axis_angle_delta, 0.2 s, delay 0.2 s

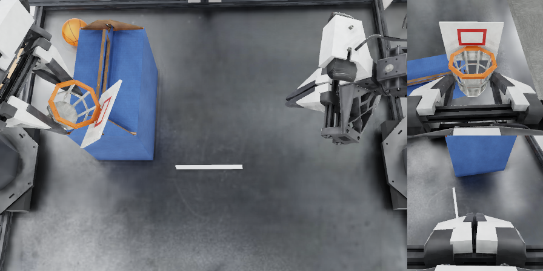R 56 -136 240, 12 67 -73, 98 -18 0, 0. L 23 202 291, -24 -60 -77, -97 22 13, 56. Camera -173 -7 781, 30 2 -95, 0 -100 -2

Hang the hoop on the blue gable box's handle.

right position: 0.0 0.0 0.0; rotation: -0.30 -0.42 -0.86 0.1
left position: 4.8 1.1 -0.7; rotation: -0.91 0.24 0.33 15.7; gripper: 4.6
